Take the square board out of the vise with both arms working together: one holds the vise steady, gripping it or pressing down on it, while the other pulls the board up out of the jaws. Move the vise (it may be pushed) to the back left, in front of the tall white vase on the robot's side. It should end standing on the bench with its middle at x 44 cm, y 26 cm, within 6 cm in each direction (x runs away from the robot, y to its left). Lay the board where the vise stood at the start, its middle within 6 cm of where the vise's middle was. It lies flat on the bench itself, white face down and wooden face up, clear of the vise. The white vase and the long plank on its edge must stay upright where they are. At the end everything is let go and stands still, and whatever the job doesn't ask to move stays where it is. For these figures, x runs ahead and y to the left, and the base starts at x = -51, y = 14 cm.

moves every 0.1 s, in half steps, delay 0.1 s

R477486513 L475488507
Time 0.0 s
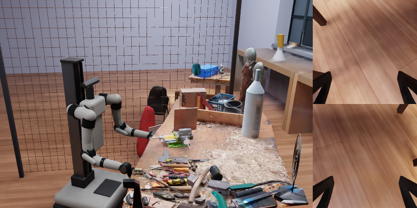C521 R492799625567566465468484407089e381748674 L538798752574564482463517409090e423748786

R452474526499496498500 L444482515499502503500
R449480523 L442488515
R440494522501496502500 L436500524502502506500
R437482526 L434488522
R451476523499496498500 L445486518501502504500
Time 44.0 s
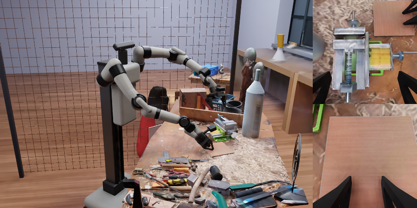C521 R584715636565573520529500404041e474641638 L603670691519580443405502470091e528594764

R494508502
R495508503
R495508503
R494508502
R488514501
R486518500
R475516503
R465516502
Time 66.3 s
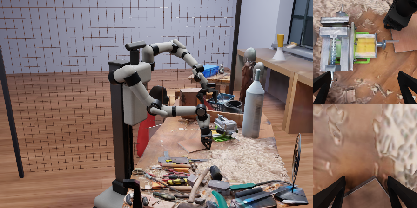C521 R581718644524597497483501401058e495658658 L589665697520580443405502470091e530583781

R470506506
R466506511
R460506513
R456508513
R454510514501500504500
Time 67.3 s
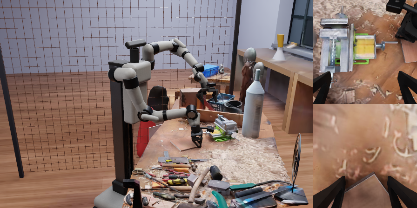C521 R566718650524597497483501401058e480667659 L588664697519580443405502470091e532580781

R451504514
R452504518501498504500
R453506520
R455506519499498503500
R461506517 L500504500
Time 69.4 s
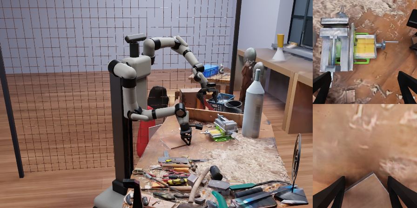C521 R552718657525597497485500401058e465668664 L588665697519580443405502470091e535576779

R494502499
R494502499
R502484496500500500510
R510468493500500500510
R518442483498498494512
R524422474498498487506 L500494500
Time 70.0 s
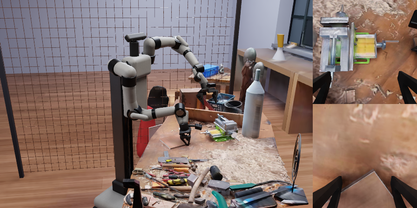C521 R550717657523597497486500401069e464666663 L588665697519580443405502470091e536574779

R524408464499496484509 L502494499
R521410466500496483507
R518410463499496484510
R519410460496498483507
R518412463499496484509 L498506501
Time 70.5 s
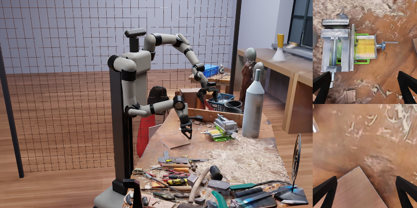C521 R552699649533594496489500401084e462658655 L589664697520580443405502470091e537571777

R520408469500496483506
R516438474497498488500
R512466489498500494500
R512480499
R513484501 L501504502
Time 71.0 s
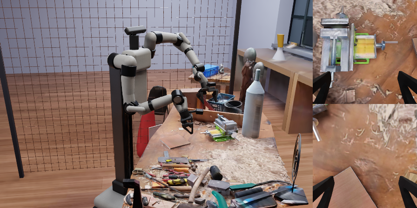C521 R553690645538592497491501400089e461653650 L589664697520580443405502470091e539569777

R512484499
R512484499
R509488499
R508490497
R506492498
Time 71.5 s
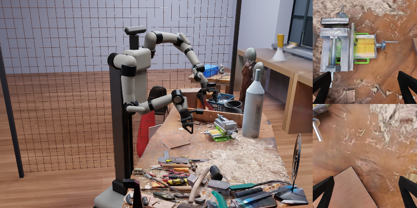C521 R554689644539592497491501400089e461653650 L589665697520580443405502470091e539569777

R503494501
hold
hold
hold
hold
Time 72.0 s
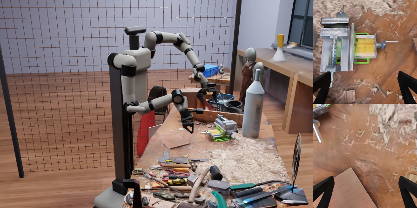C521 R554689644539592497491500400089e461653650 L589665697520580443405502470091e539569777

hold
hold
hold
hold
hold
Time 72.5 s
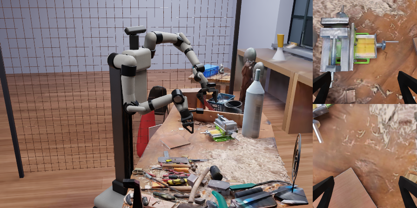C521 R554689644539592497491500400089e461653650 L589665697520580443405502470091e539569777

hold
hold
hold
hold
hold
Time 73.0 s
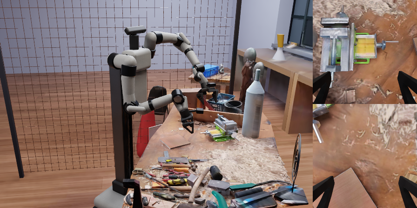C521 R554689644539592497491500400089e461653650 L589665697520580443405502470091e539569777

done
